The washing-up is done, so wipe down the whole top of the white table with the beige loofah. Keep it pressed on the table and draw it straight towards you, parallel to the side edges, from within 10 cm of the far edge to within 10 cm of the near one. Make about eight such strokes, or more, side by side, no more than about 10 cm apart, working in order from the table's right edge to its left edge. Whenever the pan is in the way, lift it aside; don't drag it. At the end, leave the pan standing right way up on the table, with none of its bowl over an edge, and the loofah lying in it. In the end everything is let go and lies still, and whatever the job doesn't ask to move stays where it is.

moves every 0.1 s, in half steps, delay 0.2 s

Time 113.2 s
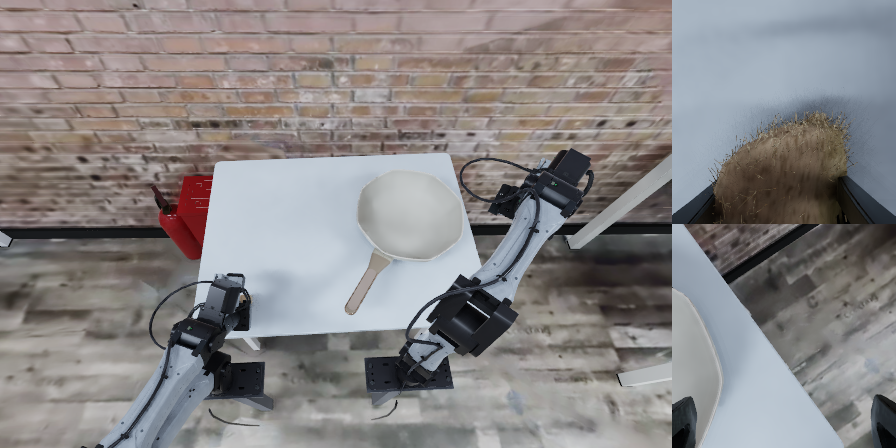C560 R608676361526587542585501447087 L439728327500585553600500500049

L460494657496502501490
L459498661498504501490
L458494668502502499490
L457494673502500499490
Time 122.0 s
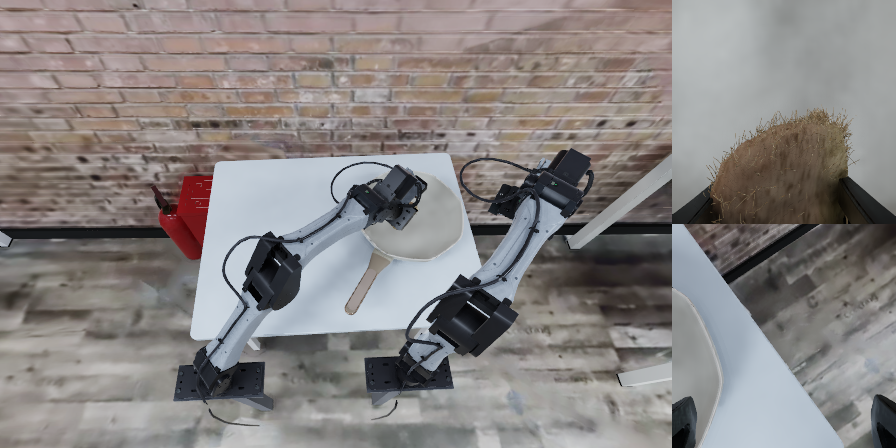C560 R608676361526587542585501447087 L549709384545578543569501427049

L496588512495502504490
L488596508494502506490
L485602505494502508490
L482584504492502509490
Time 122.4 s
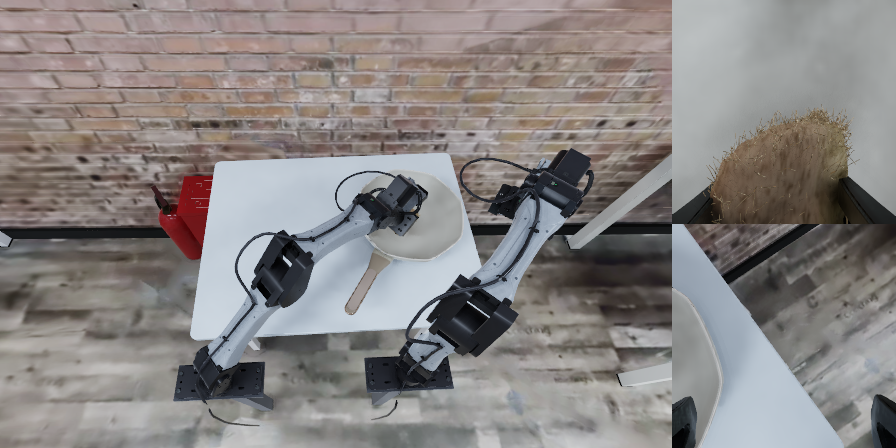C560 R608676361526587542585501447087 L552720387546578543568500426049

L482562502492502509490
L482540504496500506490
L484532503495500504490
L484532503495500504490
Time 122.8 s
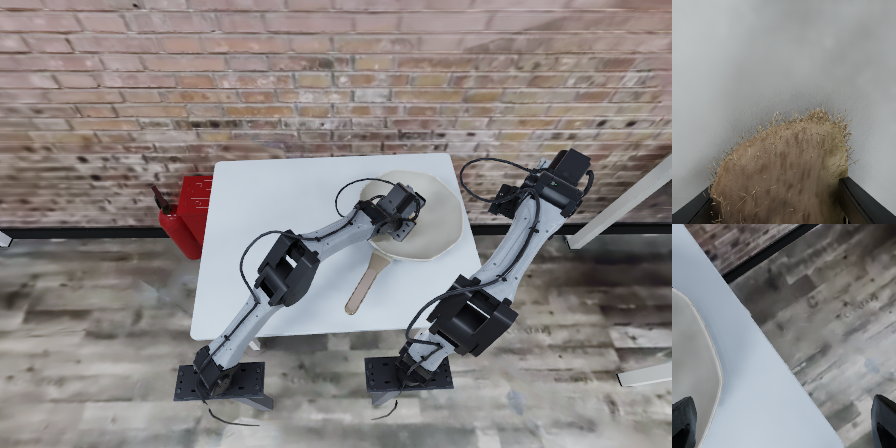C560 R608676361526587542585501447087 L552728387545579542568501426049

L484530503495500504490
L486528503495502504490
L490522501
L496516499
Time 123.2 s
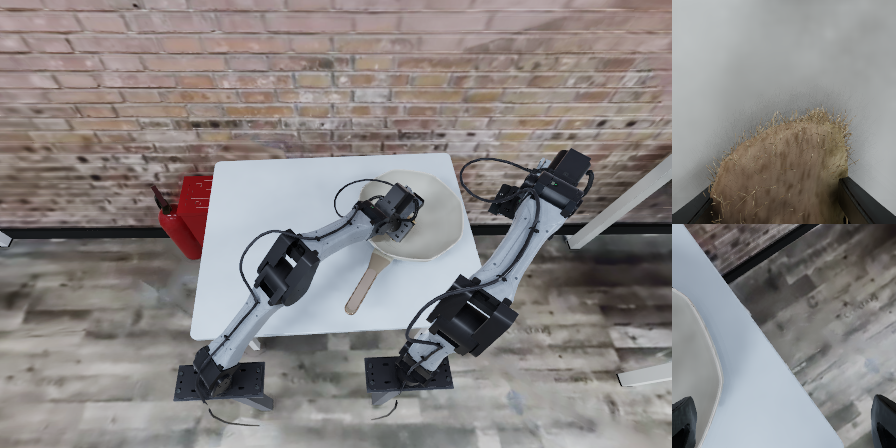C560 R608676361526587542585501447087 L551729387544579541568500426049

L501508497
hold
hold
hold
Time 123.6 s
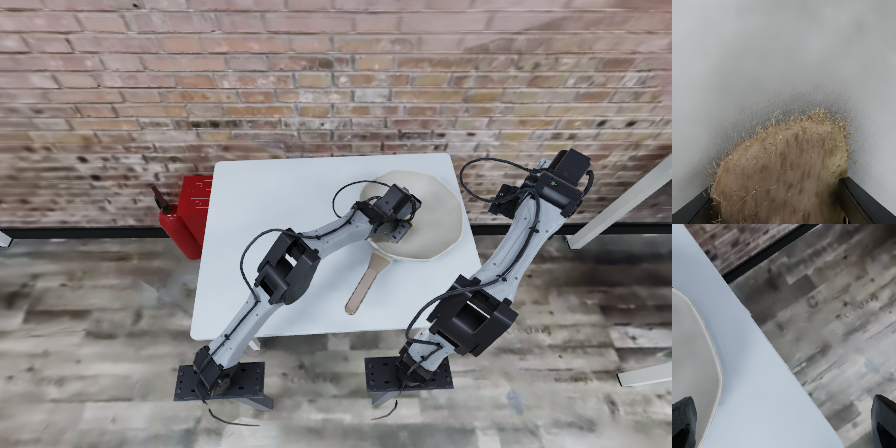C560 R608676361526587542585501447087 L550732387544581540567500426049

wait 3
L500498500502498499529
L500496500502498499529
L499498498500500500518
hold
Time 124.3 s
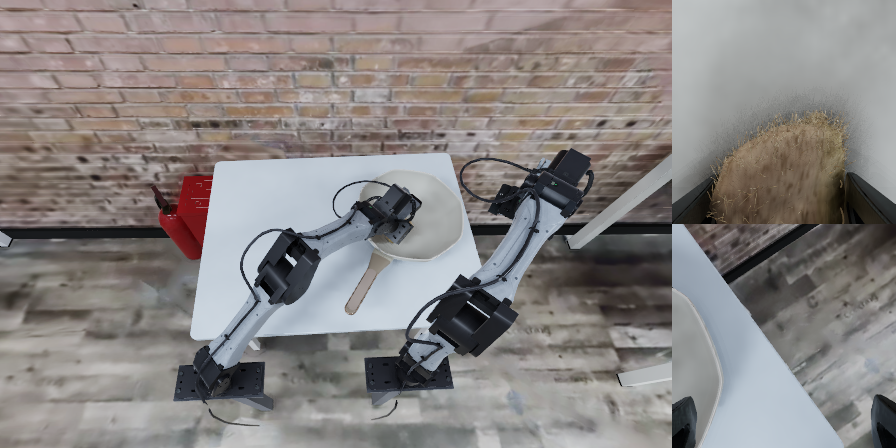C560 R608676361526587542585501447087 L550732387544580540567500426067

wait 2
L492470494
L488440489
L478388480
L475330477506498494500
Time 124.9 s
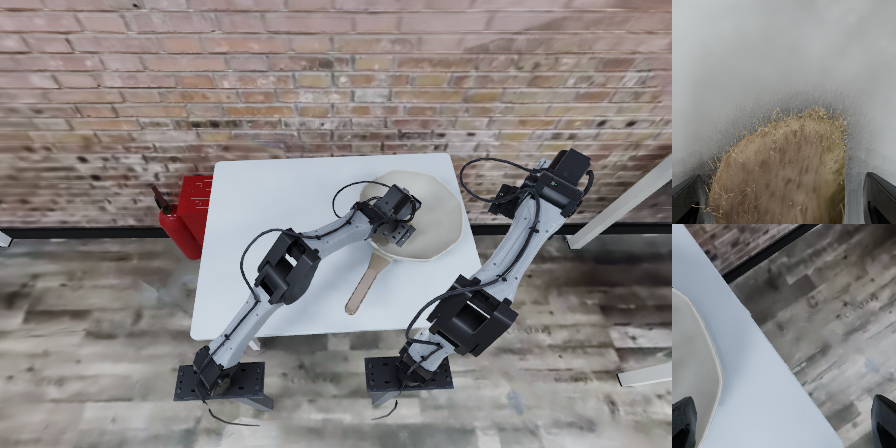C560 R608676361526587542585501447087 L549733386543582539567500426076

L455298460513498487500
L437300445516498484500
L417336429511498490500
L411370424508498493500
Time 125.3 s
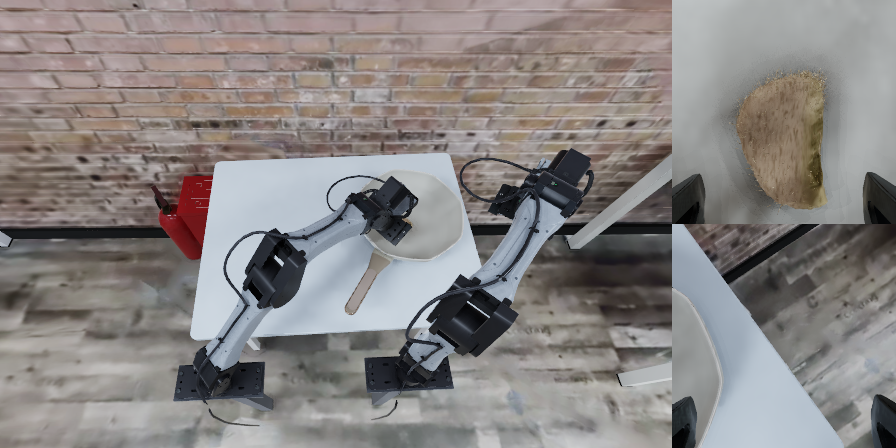C560 R608676361526587542585501447087 L542717380541584537567500426076

L426408436
L441426450
L468450473
L481466487
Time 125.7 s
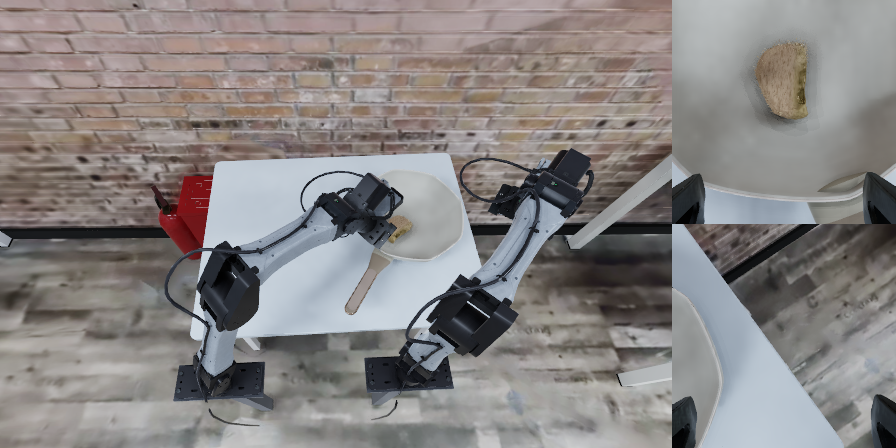C560 R608676361526587542585501447087 L530699368543581539567500426076

L490474495
L492474496
L492472496
L492472496
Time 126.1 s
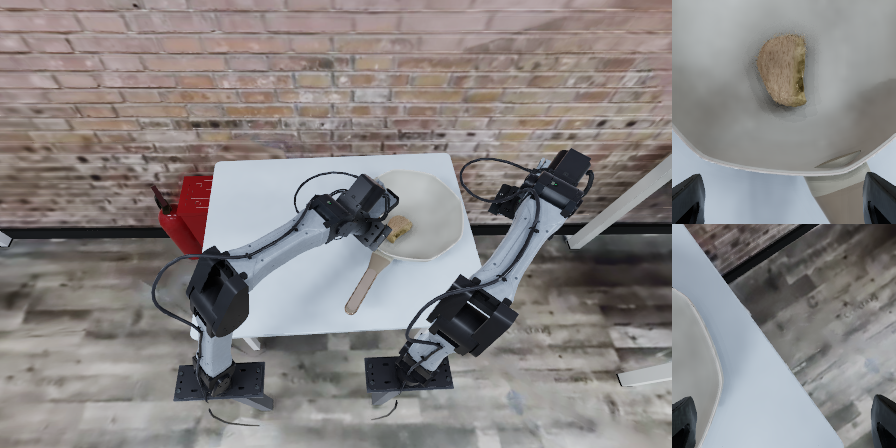C560 R608676361526587542585501447087 L527697366543582539567500426076

L495474497
L496480499
L498492501
hold
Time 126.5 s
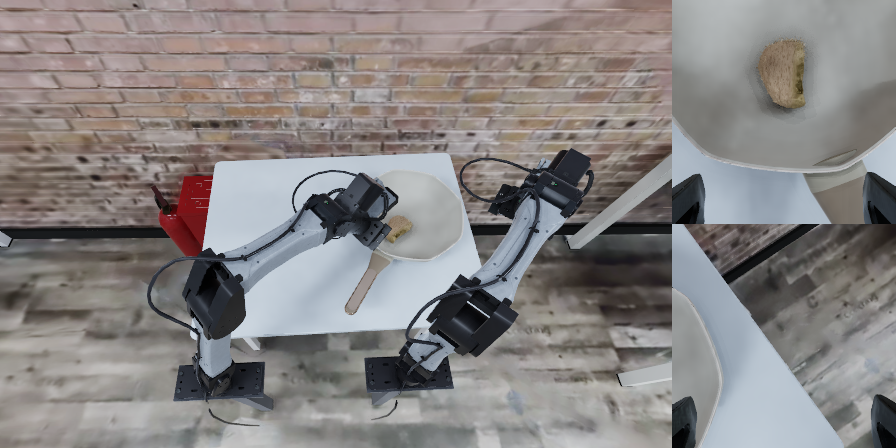C560 R608676361526587542585501447087 L527694366544580540567500426076

hold
hold
hold
hold
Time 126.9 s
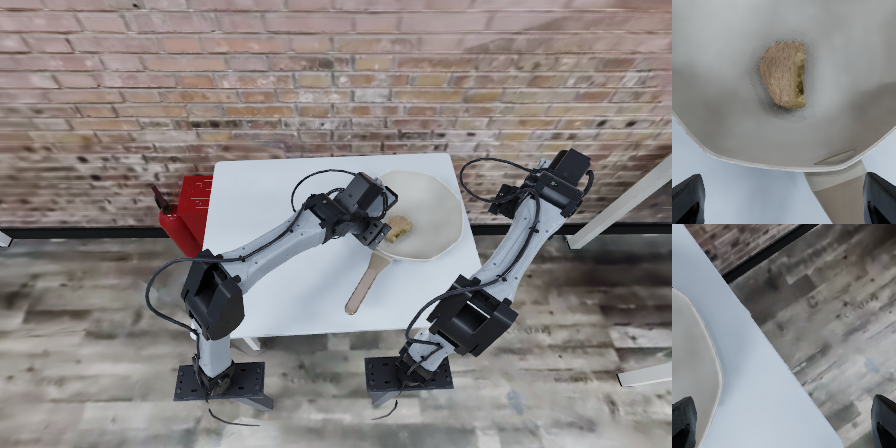C560 R608676361526587542585501447087 L526694366544580540567500426076

hold
hold
hold
hold
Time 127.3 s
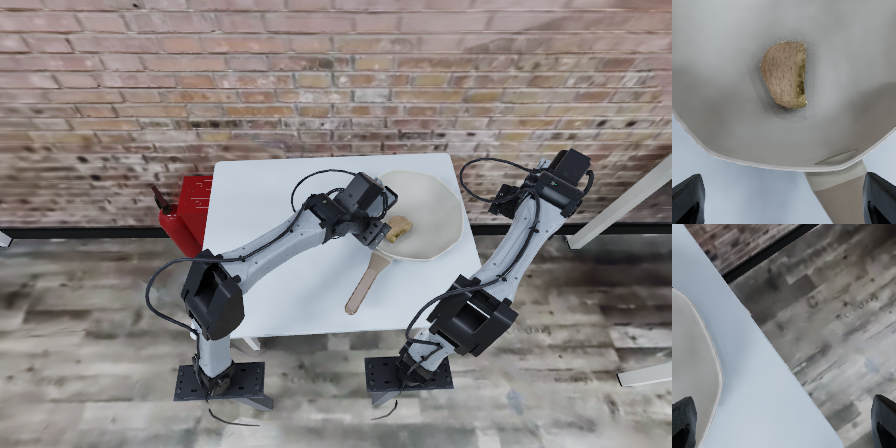C560 R608676361526587542585501447087 L526694366544580540568500426076

hold
hold
hold
hold
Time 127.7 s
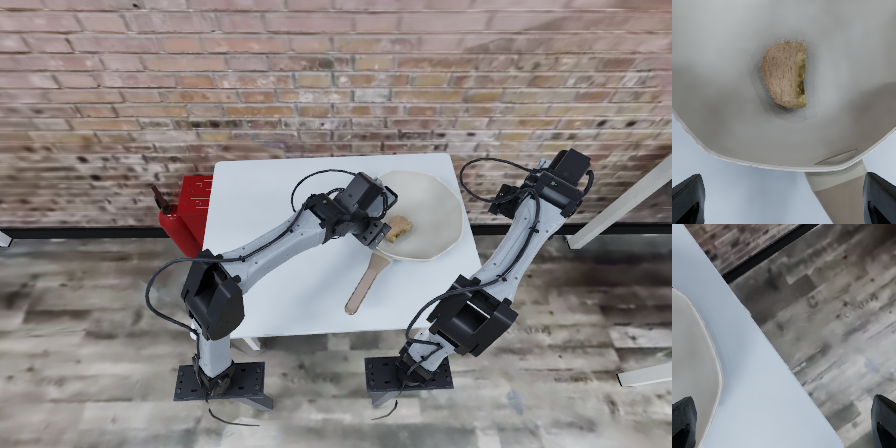C560 R608676361526587542585501447087 L526694366544580540568500426076

done
